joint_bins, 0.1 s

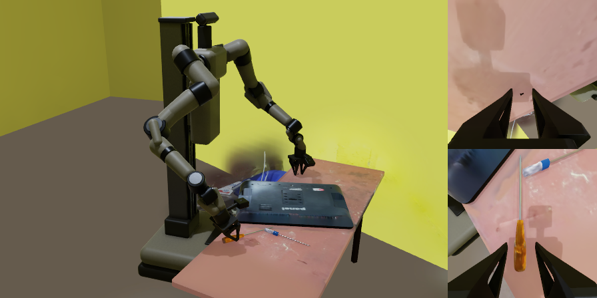R joints 42 49 32 -100 -6 2 -62, 290 -438 28, 30 34 -89, 76 -65 0, 49. L joints -14 36 -40 -85 -10 57 -40, 429 245 14, -1 -1 -100, -77 -64 1, 36. Torso joints 477. Base. Camera 670 -1720 851, -29 89 -34, 95 31 0

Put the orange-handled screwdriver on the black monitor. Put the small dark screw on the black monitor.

128 128 128 128 128 128 128 141 128 130 128 127 129 128 128 102 128 128 128 128
